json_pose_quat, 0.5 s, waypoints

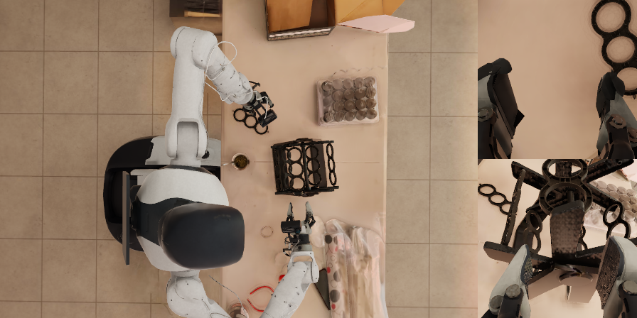R 385 20 302, -4 97 -24, 96 11 28, 58. L 249 389 166, 43 -18 -88, -77 -58 -26, 66. Camera 199 180 2010, -2 0 -100, 100 1 -2
{"right": {"position": [0.385, 0.020, 0.302], "rotation": [0.379, -0.458, -0.641, -0.485], "gripper": 0.058}, "left": {"position": [0.249, 0.389, 0.166], "rotation": [0.022, -0.855, 0.458, -0.242], "gripper": 0.066}}

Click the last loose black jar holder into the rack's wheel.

{"right": {"position": [0.385, 0.021, 0.303], "rotation": [0.380, -0.456, -0.641, -0.487], "gripper": 0.057}, "left": {"position": [0.211, 0.345, 0.075], "rotation": [-0.002, -0.960, 0.280, -0.019], "gripper": 0.067}}
